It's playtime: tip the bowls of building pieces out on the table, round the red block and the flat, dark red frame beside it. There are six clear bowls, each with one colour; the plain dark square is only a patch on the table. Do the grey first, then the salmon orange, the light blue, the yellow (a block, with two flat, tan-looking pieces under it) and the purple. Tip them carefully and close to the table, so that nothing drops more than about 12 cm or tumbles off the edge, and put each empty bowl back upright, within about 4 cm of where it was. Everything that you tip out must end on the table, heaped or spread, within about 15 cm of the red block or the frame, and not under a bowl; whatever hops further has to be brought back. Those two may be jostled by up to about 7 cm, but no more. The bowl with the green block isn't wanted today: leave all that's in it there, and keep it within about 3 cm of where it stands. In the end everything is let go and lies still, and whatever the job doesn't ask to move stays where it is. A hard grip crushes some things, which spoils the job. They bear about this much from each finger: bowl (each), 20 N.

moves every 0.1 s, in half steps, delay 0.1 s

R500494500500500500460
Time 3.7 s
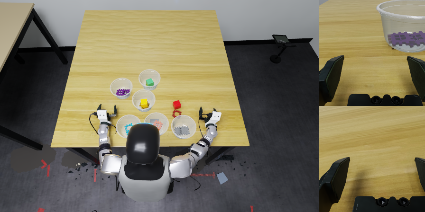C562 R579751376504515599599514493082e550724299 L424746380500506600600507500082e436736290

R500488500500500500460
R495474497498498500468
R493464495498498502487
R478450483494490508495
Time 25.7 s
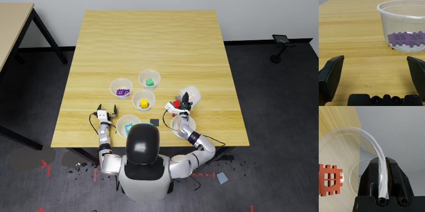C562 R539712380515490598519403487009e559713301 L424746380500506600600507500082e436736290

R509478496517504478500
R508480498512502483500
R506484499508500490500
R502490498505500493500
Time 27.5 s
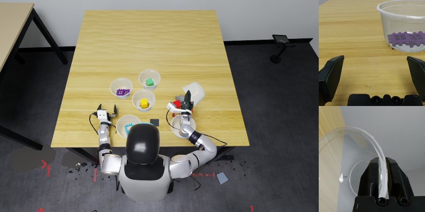C562 R543707382513488598513402486009e561708301 L424746380500506600600507500082e436736290

R540490558444482542500
R544492566437480549500
R536492557436480552500
R529498547437480549500
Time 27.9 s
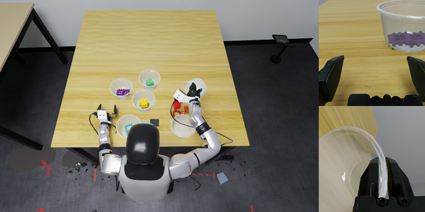C562 R550703393501523597536409521009e560698305 L424746380500506600600507500082e436736290

R501506524436480550500
R485514506433480548500
R455522475429480549500
R434524456430480551500
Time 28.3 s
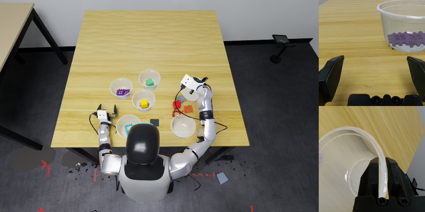C562 R547703396479555581552436557009e554690314 L424746380500506600600507500082e436736290

R409528433432480551500
R391526420434480550500
R378526409437480547500
R370522407441480546500
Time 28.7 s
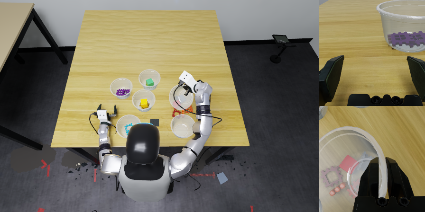C562 R531708384454573552558480579009e550688317 L424746380500506600600507500082e436736290

R374536406446480543500
R378548409448480541500
R388564415453482537500
R396572421459484536500
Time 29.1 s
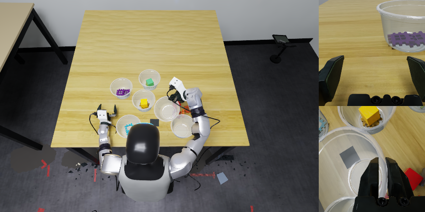C562 R513717370436572526551515585009e549693317 L424746380500506600600507500082e436736290

R420586438467488528500
R438588455477488524500
R466572477489492515500
R482554492498496509500
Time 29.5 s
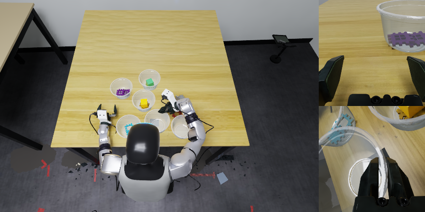C562 R500736360424565507542540582009e548706316 L424746380500506600600507500082e436736290

R492532500
R491522498
R493510497
R495504495
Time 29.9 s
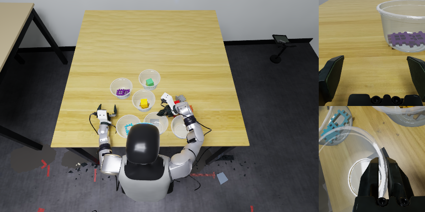C562 R499740360423563508541539583009e547709315 L424746380500506600600507500082e436736290

R497504495
R497502495
R497504495
R497504495
R497502495
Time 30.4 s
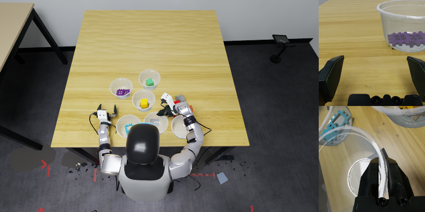C562 R499740360423563508541539583009e547710315 L424746380500506600600507500082e436736290

R497502495
R497504497
R499504496
R499502496
